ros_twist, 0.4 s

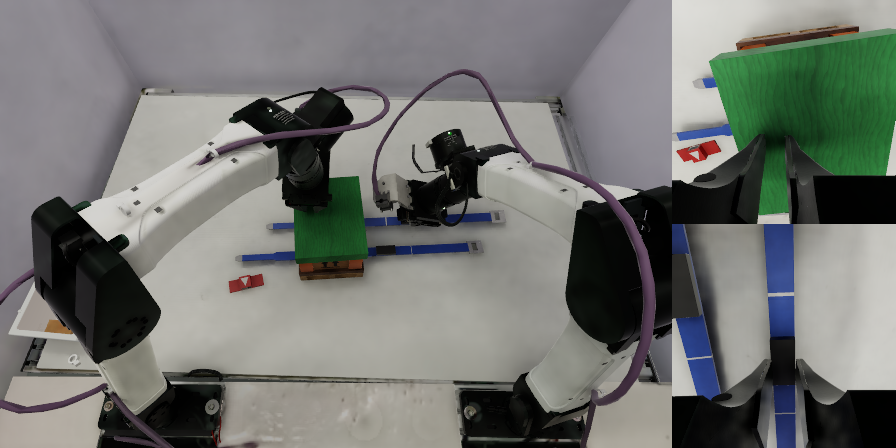R 365 -150 39, 10 48 -87, 99 6 15, 19. L 338 58 141, 36 -3 -93, -4 -100 2, 14. Camera 9 3 706, 45 1 -89, 2 -100 -1

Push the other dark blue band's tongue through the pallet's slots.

right_twist: {linear: {x: -0.002, y: 0.025, z: 0.000}, angular: {x: 0.07, y: 0.00, z: 0.01}}
right_gripper: {position: 0.015}
left_twist: {linear: {x: 0.000, y: 0.000, z: 0.000}, angular: {x: 0.00, y: 0.00, z: 0.00}}
left_gripper: {position: 0.014}
